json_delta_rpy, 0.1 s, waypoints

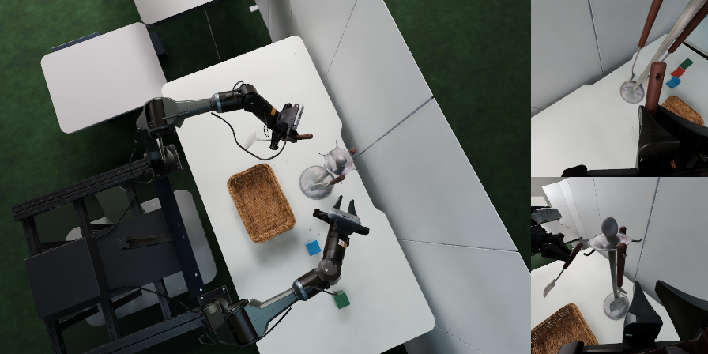R 525 -122 362, 63 67 -39, 73 -69 -1, 29. L 473 140 303, 47 -52 -71, -66 -74 11, 16. Camera 274 -96 1248, 6 15 -99, 93 -38 0

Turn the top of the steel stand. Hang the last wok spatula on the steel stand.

{"right": {"position": {"x": -0.1, "y": -0.2, "z": -0.2}, "rotation": {"roll": -0.2, "pitch": 0.0, "yaw": 0.4}}, "left": {"position": {"x": -5.1, "y": -25.6, "z": 39.8}, "rotation": {"roll": -3.0, "pitch": -6.7, "yaw": -3.9}, "grip": 0.00}}
